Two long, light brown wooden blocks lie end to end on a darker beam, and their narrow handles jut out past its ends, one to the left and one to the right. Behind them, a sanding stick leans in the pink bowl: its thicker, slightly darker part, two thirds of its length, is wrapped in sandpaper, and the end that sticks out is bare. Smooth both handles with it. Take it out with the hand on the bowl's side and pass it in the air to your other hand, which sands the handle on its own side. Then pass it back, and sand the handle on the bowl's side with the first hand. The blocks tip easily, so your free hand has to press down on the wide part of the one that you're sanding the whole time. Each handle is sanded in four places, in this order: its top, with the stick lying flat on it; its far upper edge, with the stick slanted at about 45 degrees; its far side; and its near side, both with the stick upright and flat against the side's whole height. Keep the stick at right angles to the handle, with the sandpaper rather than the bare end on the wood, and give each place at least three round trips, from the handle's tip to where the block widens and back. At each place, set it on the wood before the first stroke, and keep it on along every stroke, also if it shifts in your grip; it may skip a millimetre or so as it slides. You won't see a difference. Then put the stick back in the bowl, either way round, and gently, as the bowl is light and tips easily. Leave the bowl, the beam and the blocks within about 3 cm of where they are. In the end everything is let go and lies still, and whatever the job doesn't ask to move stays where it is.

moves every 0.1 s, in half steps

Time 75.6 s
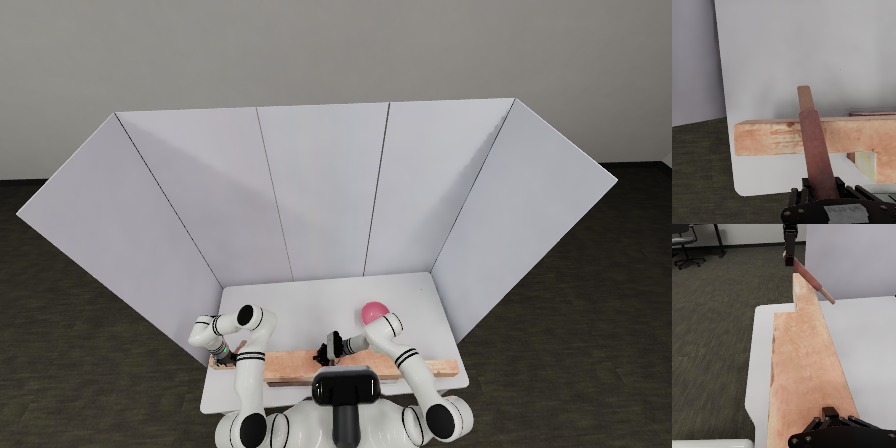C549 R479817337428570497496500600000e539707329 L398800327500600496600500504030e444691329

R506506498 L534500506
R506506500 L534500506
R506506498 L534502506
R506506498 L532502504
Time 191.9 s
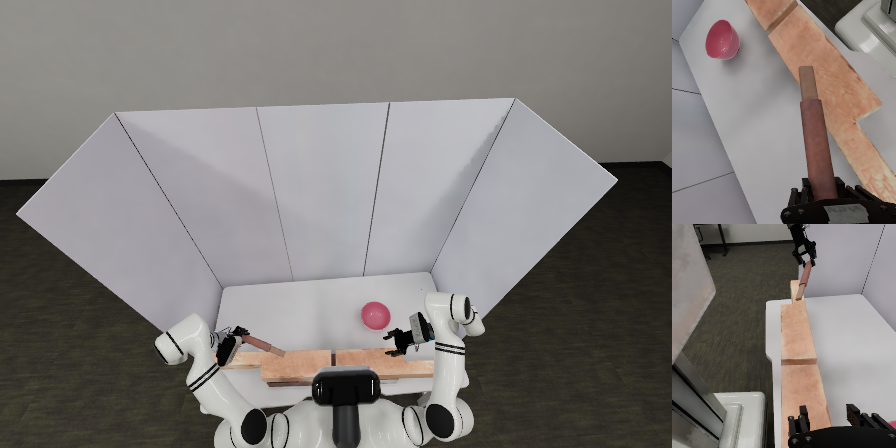C549 R550775337430572498497500600049e578673330 L416786350534587537463548420030e411667306

L721522558482488459490e566528574
L735522533474486459490e578530570
L736522503466486460490e589530565
L726522472462488466490e595530555
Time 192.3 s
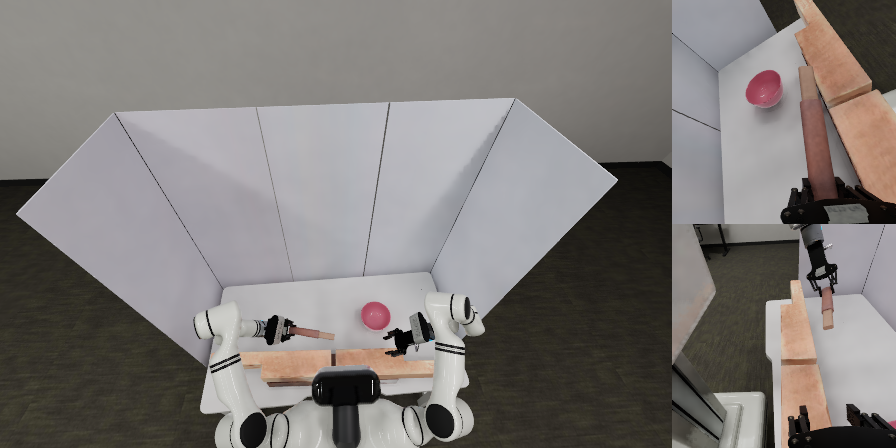C549 R550775337430572498497500600049e578673330 L463789356555579526488538408030e426673319

L707522447459490472490e598528545
L684520430457490478490e596528533
L650520422459490484490e587524523
L616518424464492490490e573520514
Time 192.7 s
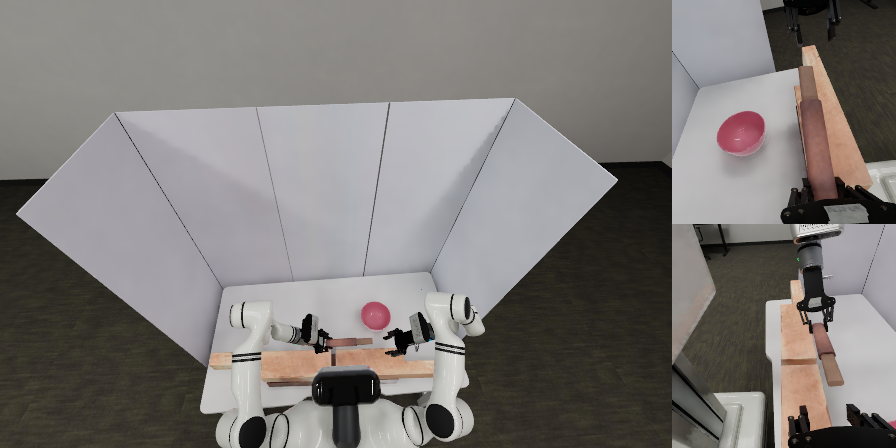C549 R550775337430572498497500600049e578673330 L499792343566574509502510401030e444678326

L580516436474494497490e554516507
L546510460486498499490e532510504
L515506483494500500490e514506501
L502502498
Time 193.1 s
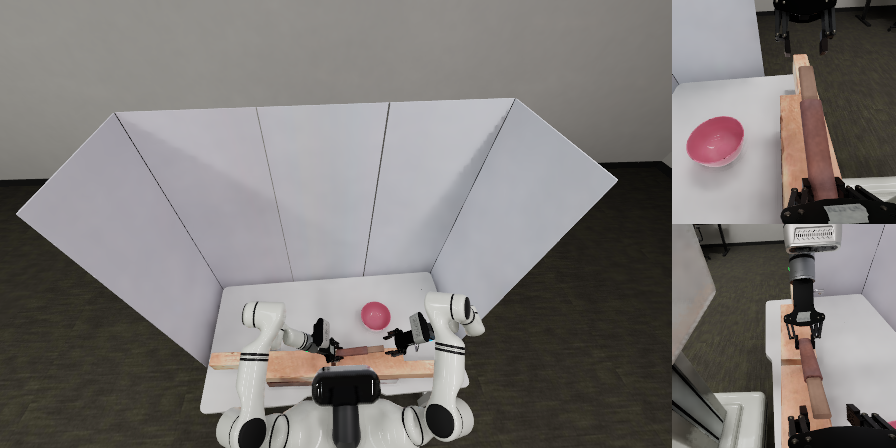C549 R550775337430572498497500600049e578673330 L507794336567574503503501400030e450680327

L500500502
hold
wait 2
R492508500
R488516499
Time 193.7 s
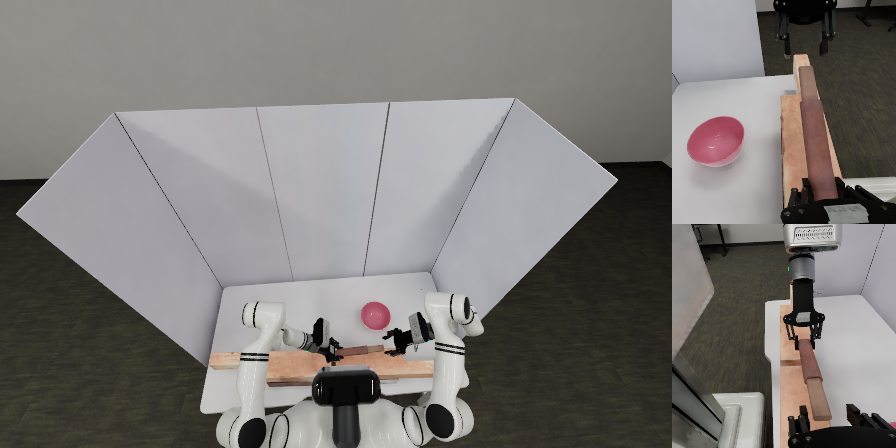C549 R549775338430571498497500600049e578673330 L507794336567574503504500400030e451680327

R492514498
R492514498
R488514497
R490514495498500498500
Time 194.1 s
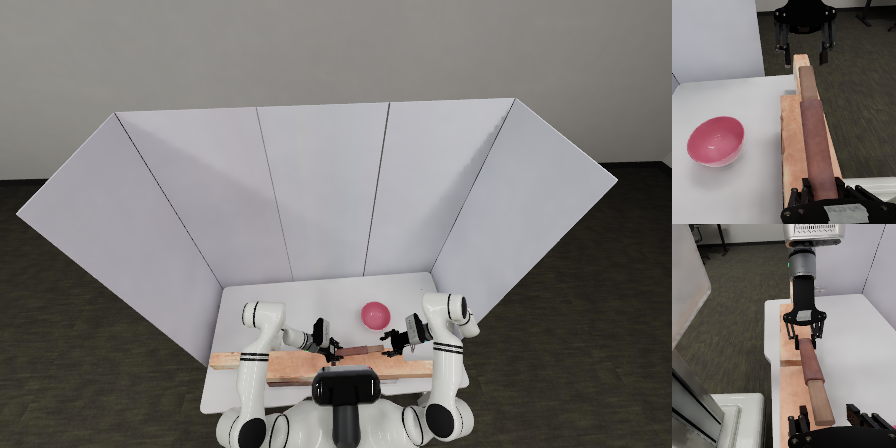C549 R547778338430572498497500600049e576675331 L507794336567574503504500400030e451680327

R492514498
R490512497
R490512497
R492510498498500500500
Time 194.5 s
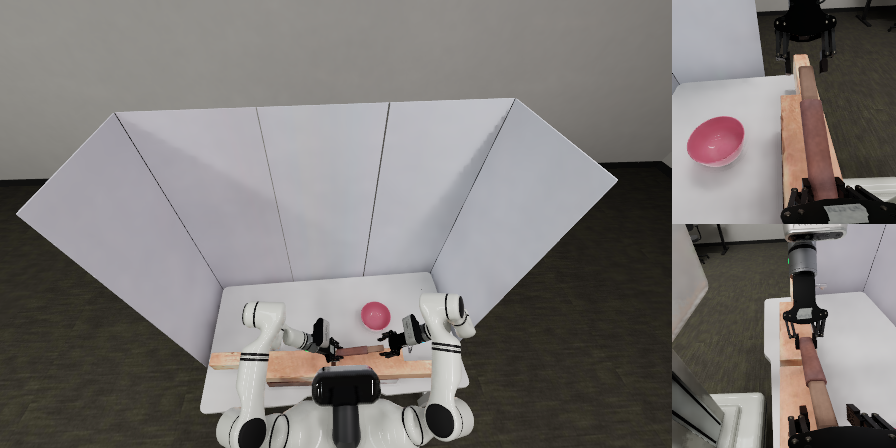C549 R545780338431572498497501600049e575676332 L507794336567574503504500400030e451680327

R494510498
R494510498
R496508498
R496508498
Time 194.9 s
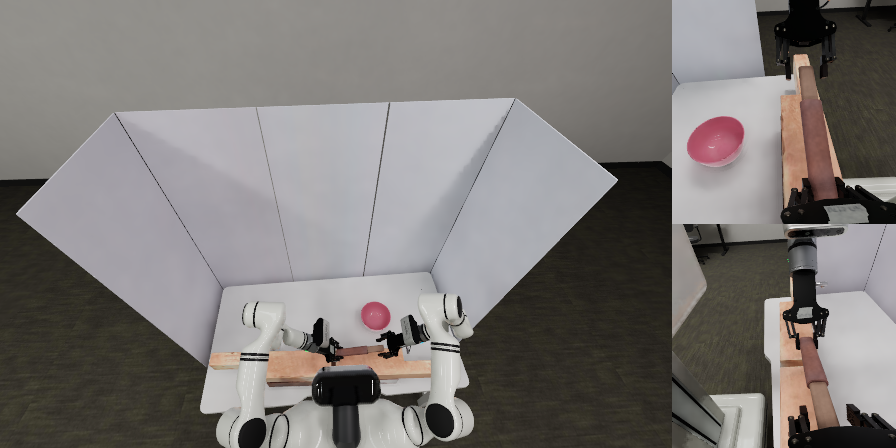C549 R543782338430572497497501600049e575677332 L507794336567574503504500400030e451680327

R496508498
R496506498
R496504498
R496506498
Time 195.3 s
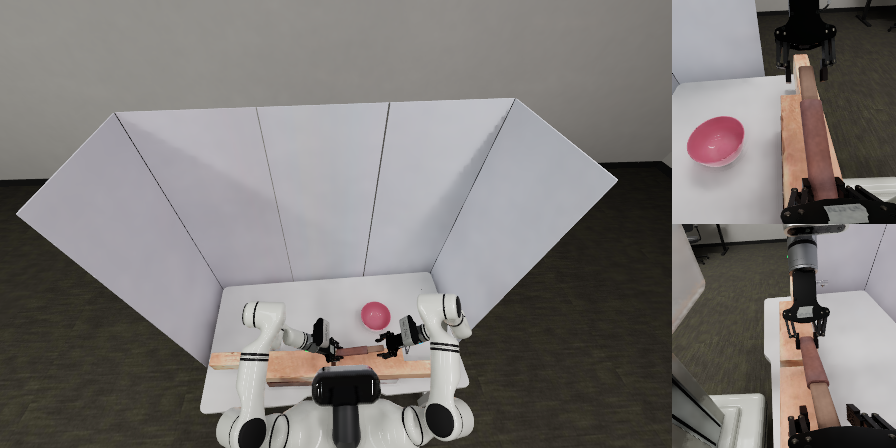C549 R543783338430572497497501600049e574678333 L507794336567574503504500400030e451680327

R496506498
R496506498
R496506498
R496506496
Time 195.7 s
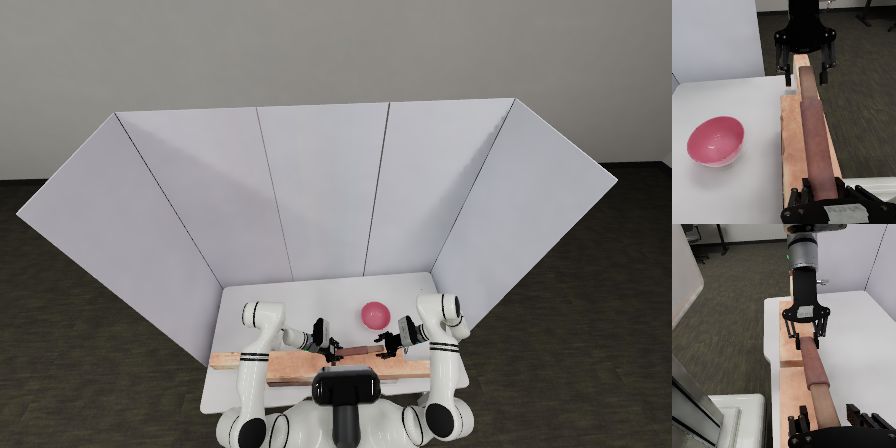C549 R542784338430572497497501600049e574679333 L507794336567574503504500400030e451680327

R496508496
R496508498
R496506498
R498504498498500500460
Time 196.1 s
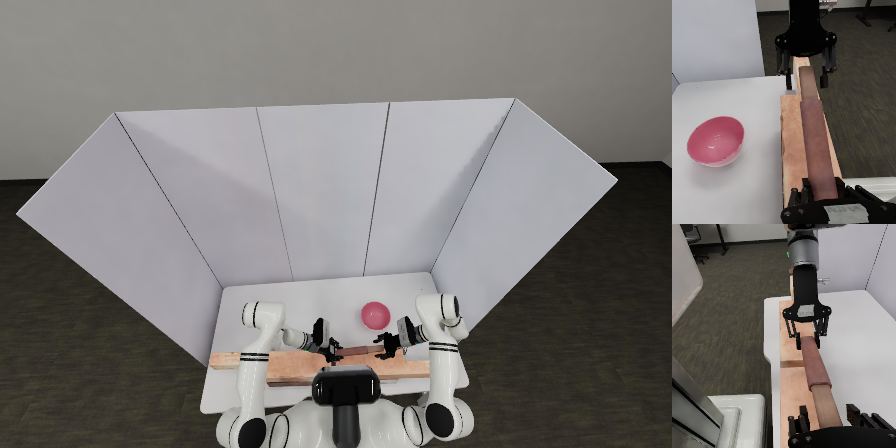C549 R541785338430572497497501600049e573679333 L507794336567574503504500400030e451680327

R498502498498500500460
R500502498500500500464
R500500500500500500477
R500500500500500500477
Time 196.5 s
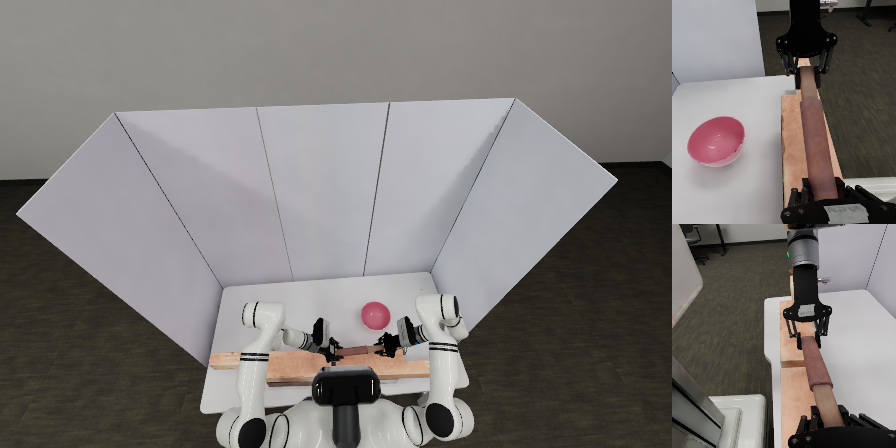C549 R541785337430572497498502600024e573680333 L507794336567574503504501400030e451680327

R500500500500500498477
hold
hold
hold
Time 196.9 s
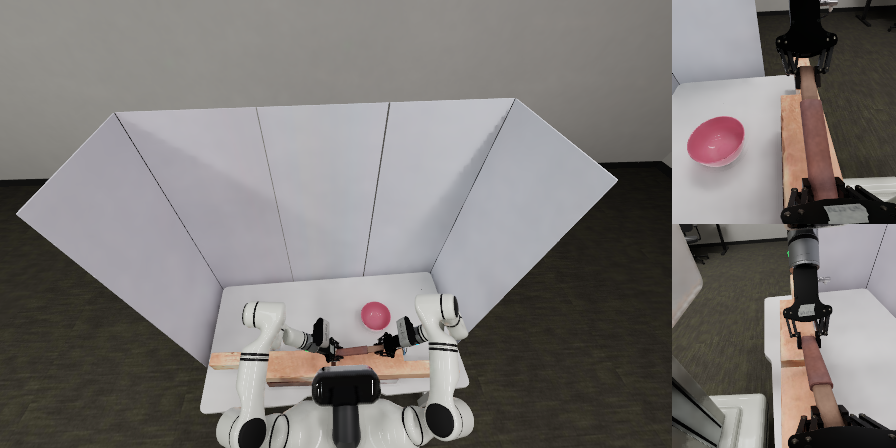C549 R541785337431572497498502600024e573679333 L507794336567574503503501400030e451680327

hold
L500500500500500500522
L500500500500500500522
L500500500500500500519
L500500500500500500505
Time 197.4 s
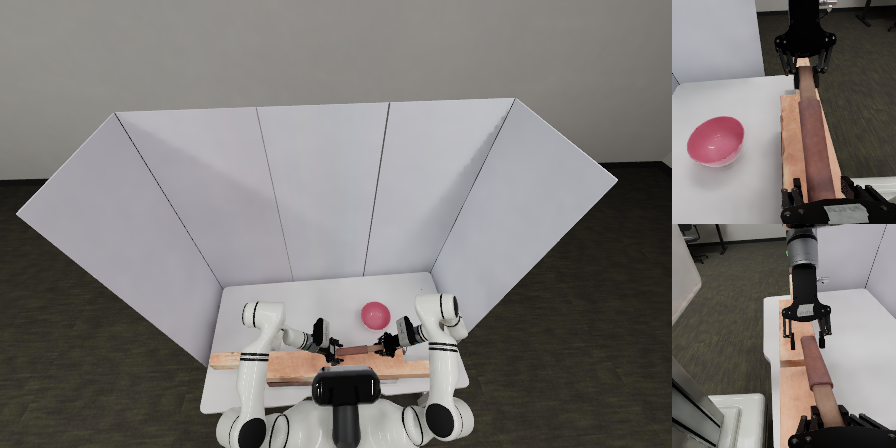C549 R541785338431572497498502600024e573679333 L507794336567574503503501400050e451680327

R510496497
R520492497
R526490501
R526490501
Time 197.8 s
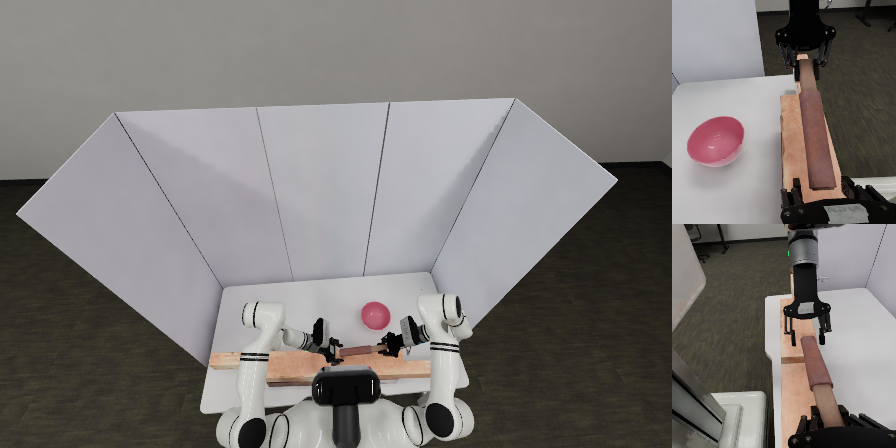C549 R545783337431572497497502600024e575679333 L507794336567574503503501400051e450680327

R526490501 L496510500
R526490501 L490520499
R526490501 L494528498
R526488501 L498528496500500498500
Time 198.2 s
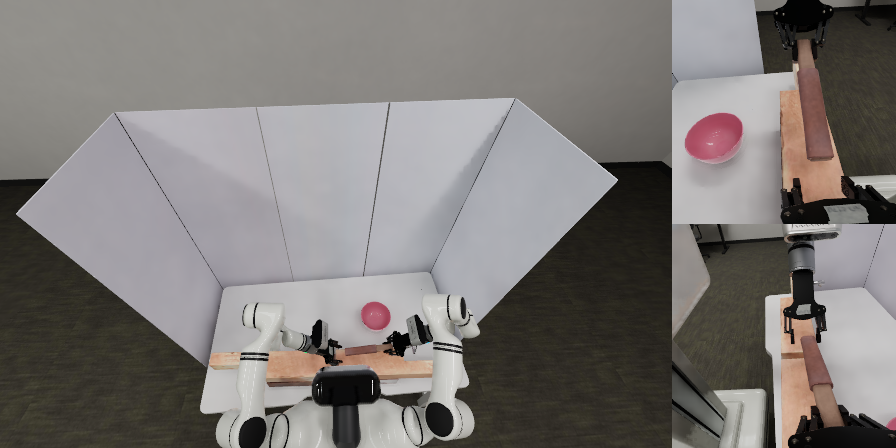C549 R550781337431572497497502600024e578678332 L506798336567574503503501400051e450684328

R526488501 L504528494
R526490501 L508526496
R526490501 L514524495498498498483
R528490502 L514524495500498498483
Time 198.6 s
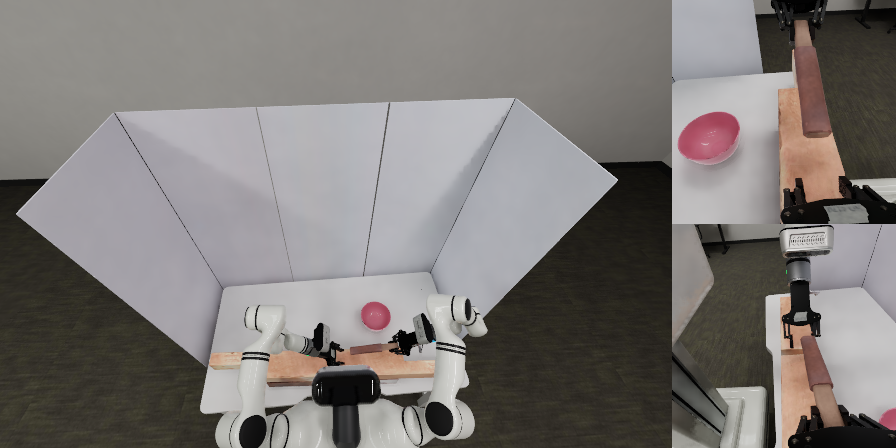C549 R555779338431572497497502600024e581678331 L508803335569573503503501400041e450689329

R528490500 L516524495500500500472
R528490500 L516522495498500500481
R516494501 L518522495500500498472
R506498500 L516522495500500500481
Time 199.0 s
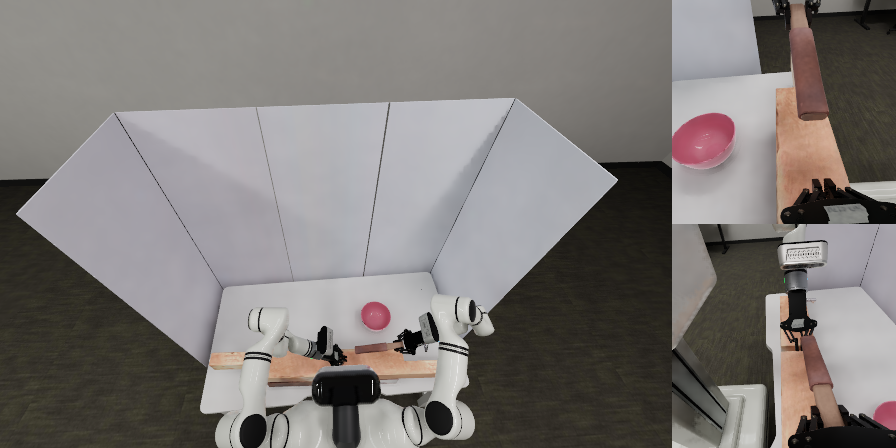C549 R559778338431572497497502600024e583678331 L512806334569572503503501400008e451694329

L510514497498498500493
L510512499
L512514499
L512514497
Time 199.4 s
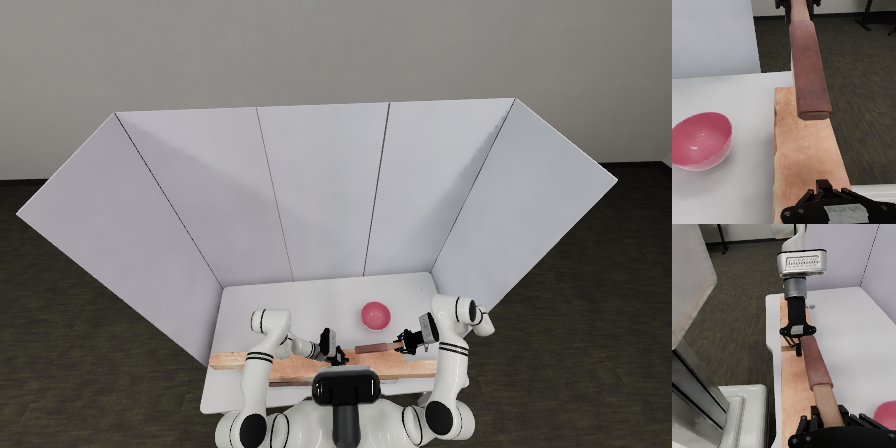C549 R559778338431572497498502600024e583678331 L515809333570572503504500400000e452697329

L508514498
L508514498
L508512498
L508510498
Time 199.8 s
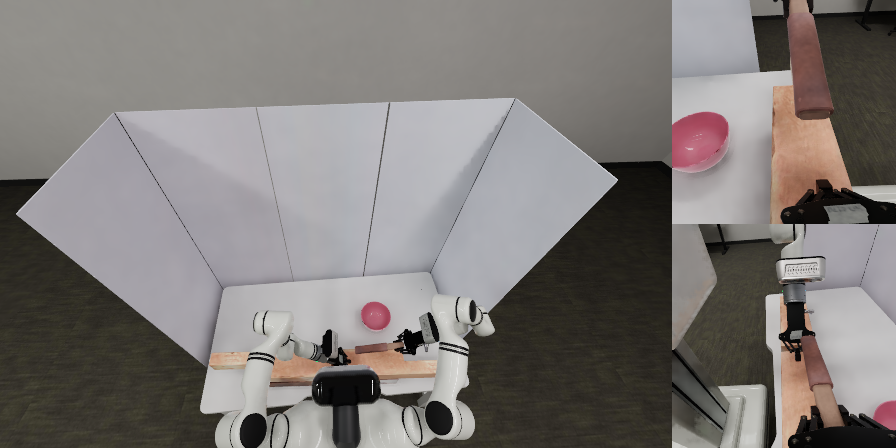C549 R559778338431572497498502600024e583678331 L517812333570572503504500400000e453699329

L506510500500500498500
L504510500
L504510498
L504508498
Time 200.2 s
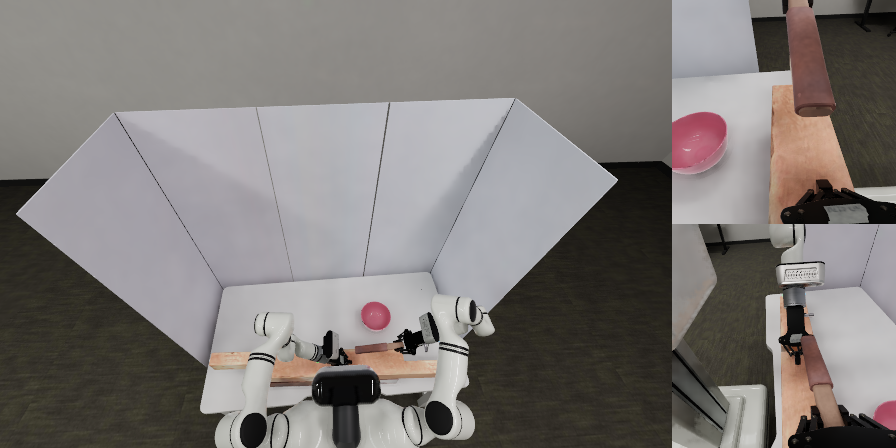C549 R559778338431572497498502600024e583678331 L518813332570571502503500400000e454701329

L504508500
L502508502
L502506500
L502506500
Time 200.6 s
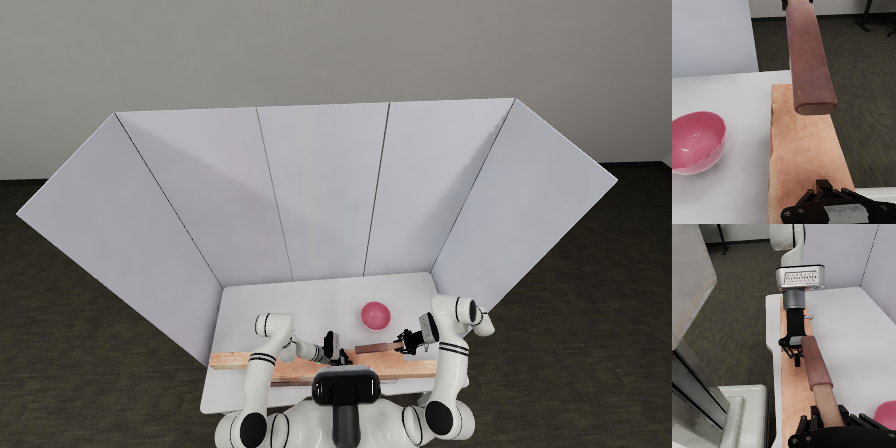C549 R559778338431572497498502600024e583678331 L518815332570571502504500400000e454703329

L500506502
L500506502
L500506500
L500508500
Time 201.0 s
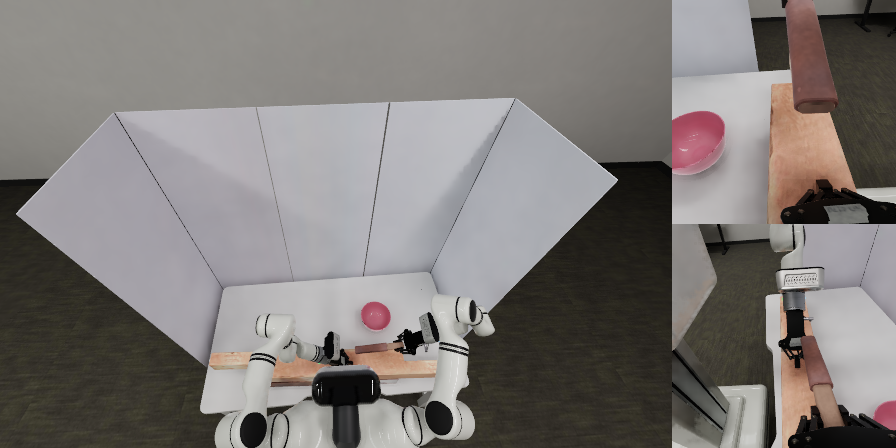C549 R559778338431572497498502600024e583678331 L519816332570571502503500400000e454704328

L500508502
L498506500
L498506500
L500506500
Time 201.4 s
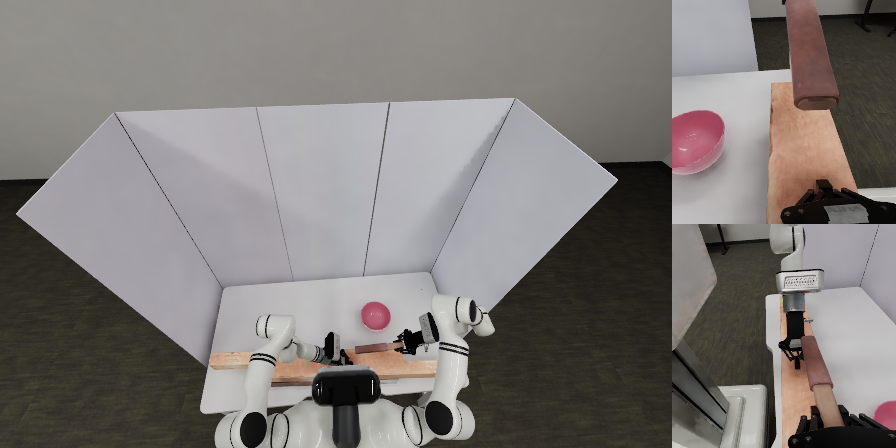C549 R559778338431572497498502600024e583678331 L519816332570571502504500400000e454705328

L500506502
L498508502
L498506500
L498506500
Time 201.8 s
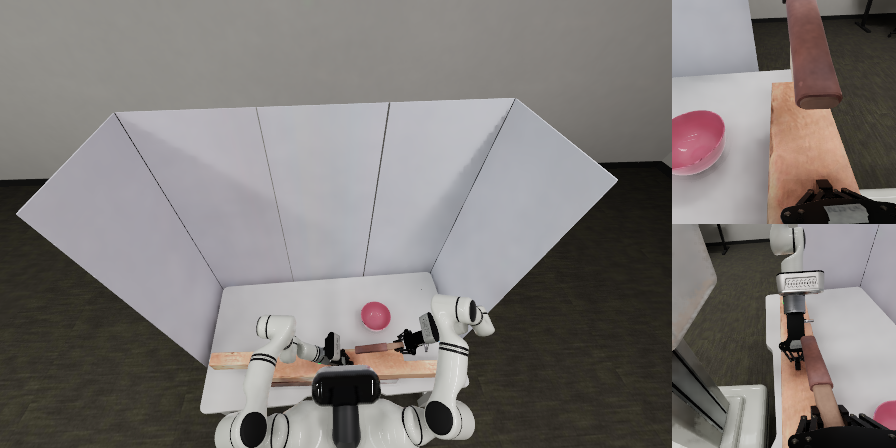C549 R559778338431572497498502600024e584678331 L519817333571570503504500400000e454705328

L496506500
L496506498
L496506498
L496506500
L496506500
L496506498
L496506498
L496506500
L494506500
L496506498
L496506498
L496506500
R500502500e502504500 L494506500
R500506500498506504490e508512500 L494506498
R500514500496512508490e518524501 L496506498
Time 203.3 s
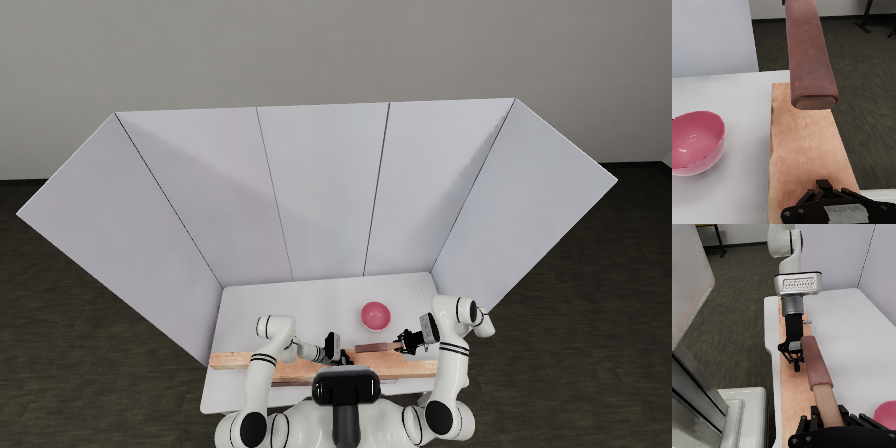C549 R559778338429571498500503600024e585680331 L520817333571570503504500400000e454705328

R504522498495516510490e526534501 L496506500
R508528496495522512490e534542498 L494506500
R512532497493526514490e540552494 L494506498
R518536497493532514490e547560489 L496506498
